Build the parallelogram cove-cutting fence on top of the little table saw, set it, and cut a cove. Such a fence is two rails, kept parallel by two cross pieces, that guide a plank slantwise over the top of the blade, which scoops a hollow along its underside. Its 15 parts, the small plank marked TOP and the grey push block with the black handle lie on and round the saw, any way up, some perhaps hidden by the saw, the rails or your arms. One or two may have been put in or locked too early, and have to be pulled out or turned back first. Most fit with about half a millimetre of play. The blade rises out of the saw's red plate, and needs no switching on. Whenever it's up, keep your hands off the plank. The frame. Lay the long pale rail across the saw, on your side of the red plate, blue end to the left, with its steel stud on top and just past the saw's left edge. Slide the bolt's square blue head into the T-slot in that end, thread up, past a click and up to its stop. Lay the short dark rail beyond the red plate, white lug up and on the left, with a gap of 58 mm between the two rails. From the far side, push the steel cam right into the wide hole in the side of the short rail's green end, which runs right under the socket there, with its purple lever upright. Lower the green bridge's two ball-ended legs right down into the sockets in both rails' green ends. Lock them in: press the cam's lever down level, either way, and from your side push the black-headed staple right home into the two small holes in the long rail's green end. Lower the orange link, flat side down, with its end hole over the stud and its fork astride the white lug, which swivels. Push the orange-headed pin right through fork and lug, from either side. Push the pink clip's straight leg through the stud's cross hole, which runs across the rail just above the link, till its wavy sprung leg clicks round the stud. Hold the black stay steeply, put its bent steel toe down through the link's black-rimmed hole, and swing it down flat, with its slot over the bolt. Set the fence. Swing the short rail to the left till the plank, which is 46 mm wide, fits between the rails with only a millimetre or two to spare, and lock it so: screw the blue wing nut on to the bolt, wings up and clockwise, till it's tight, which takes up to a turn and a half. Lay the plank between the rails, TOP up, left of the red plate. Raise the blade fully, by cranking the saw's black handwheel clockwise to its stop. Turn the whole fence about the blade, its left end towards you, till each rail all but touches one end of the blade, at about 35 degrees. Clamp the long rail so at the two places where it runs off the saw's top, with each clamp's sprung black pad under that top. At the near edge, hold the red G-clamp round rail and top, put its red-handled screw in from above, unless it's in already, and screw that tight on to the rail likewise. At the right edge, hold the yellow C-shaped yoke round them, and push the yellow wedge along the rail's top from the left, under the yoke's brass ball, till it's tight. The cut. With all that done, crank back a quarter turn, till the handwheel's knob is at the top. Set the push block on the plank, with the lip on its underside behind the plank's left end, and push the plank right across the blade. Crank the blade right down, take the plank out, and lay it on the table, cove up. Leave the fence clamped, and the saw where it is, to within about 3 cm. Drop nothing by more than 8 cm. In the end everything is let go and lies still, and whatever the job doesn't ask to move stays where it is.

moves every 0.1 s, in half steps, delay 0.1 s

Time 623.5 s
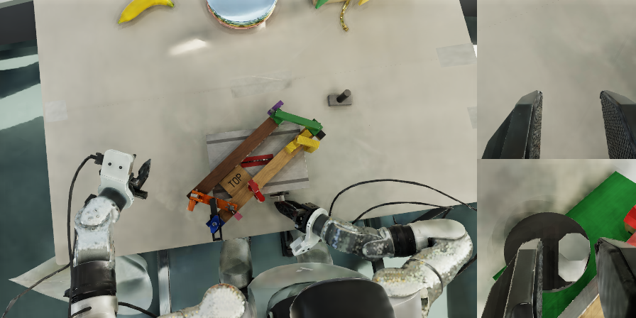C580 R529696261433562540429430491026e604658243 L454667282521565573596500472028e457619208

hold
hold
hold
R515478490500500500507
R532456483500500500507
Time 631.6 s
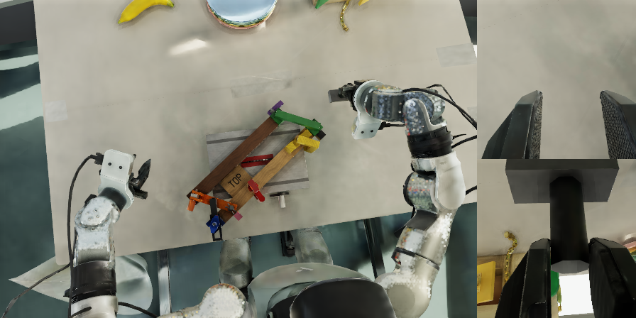C580 R563670323489586549401495486018e586633265 L454667282521565573596500472029e457619208

R424430442500476504490
R426454444500478504490
R431470446500480502490
R431482446500482502490
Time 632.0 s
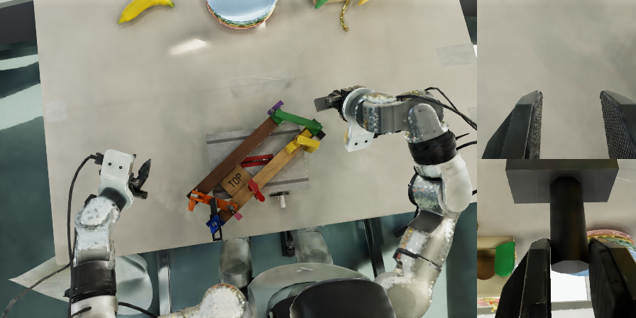C580 R551659314483586548404495474018e586630264 L454667282521565573596500472029e457619208

R432490444500482502490
R432494444500480502490
R430498444498480500490
R430500444498480500490e485484504
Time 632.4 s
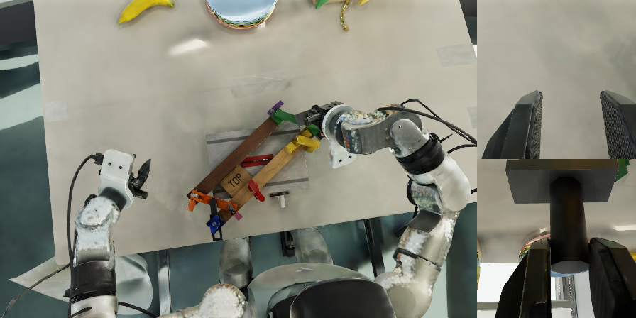C580 R540658305478586546407496463018e585630265 L454667282521565573596500472029e457619208

R431498446500482502490e483478504
R435500447500482500490
R434504445498482500490
R434500445498482500490
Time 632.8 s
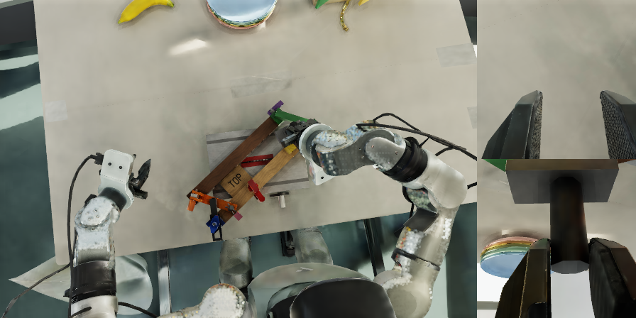C580 R528658296475586544412498453018e581627266 L454667282521565573596500472029e457619208

R435502447500484500490
R435504449500484502490e463478504
R439506451500484502490e462474500
R441518451498486500490
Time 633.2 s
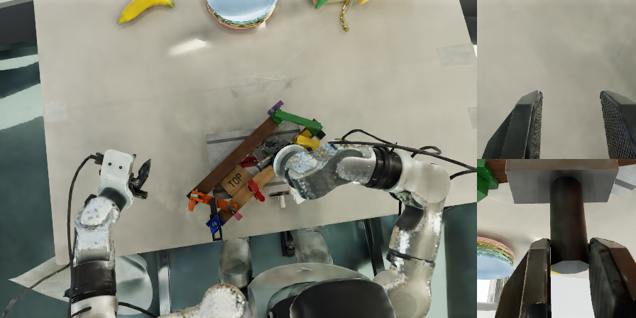C580 R517658287471586542418500443018e574626267 L454667282521565573596500472029e457619208

R441530449496484500490
R446528458498486500490
R464514478502492502490
R470514483502496502490
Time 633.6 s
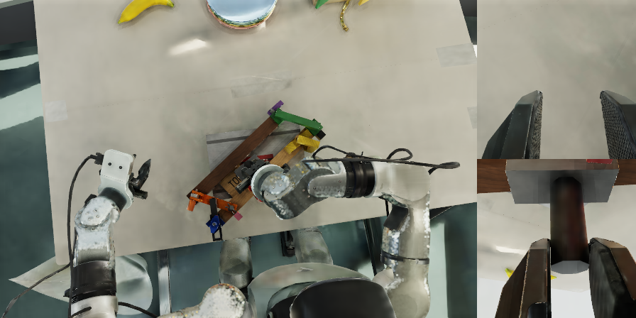C580 R507663277468587537425500434018e567625268 L454667282521565573596500472029e457619208

R473514485502496502490e478494498
R472516481500494502490e478492498
R477512487
R479512488498496502490
